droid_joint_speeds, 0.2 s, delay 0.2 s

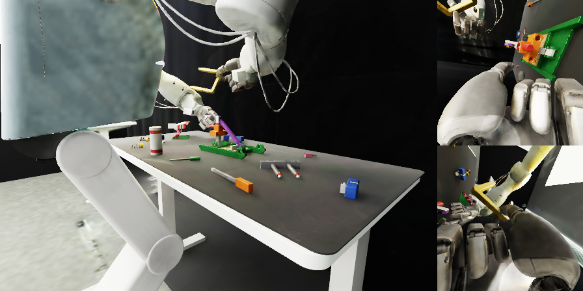R joints 61 -54 23 100 -38 22 -7, 411 -29 288, -39 91 -15, -84 -29 46, 9, tips -33 -87 197, -29 -100 196, -18 -75 101, 2 -78 93, 20 -85 82. L joints 78 -28 -24 43 -10 43 3, 511 84 111, -40 -91 -11, 51 -12 -85, 19, tips -44 86 194, -43 113 194, -21 77 100, 0 79 94, 18 86 83. Camera -139 -683 200, 63 75 -19, 77 -64 0

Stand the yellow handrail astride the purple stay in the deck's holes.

[0.09, 0.07, -0.02, -0.10, -0.46, 0.07, 0.26, 1.00, 0.000, 0.000, 0.000, 0.000, 0.000, 0.000, 0.000, 0.000, 0.000, 0.000, 0.000, 0.000, 0.000, 0.000, 0.000, 0.01, 0.01, -0.03, -0.01, 0.02, 0.00, 0.00, 0.77, 0.000, 0.000, 0.000, 0.000, 0.000, 0.000, 0.000, 0.000, 0.000, 0.000, 0.000, 0.000, 0.000, 0.000, 0.000]
